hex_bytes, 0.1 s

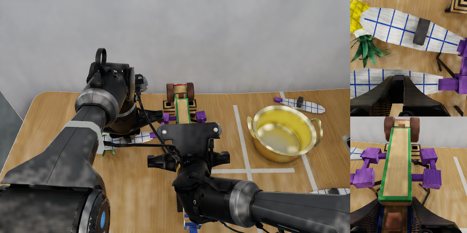R 24 542 321, -5 64 77, 100 1 6, 31. L -110 525 346, -2 98 19, 99 -1 17, 12. Camera 661, 0 80 60, 100 0 0

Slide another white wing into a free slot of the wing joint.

800800800800800800D0680280E7FC800800800FFF
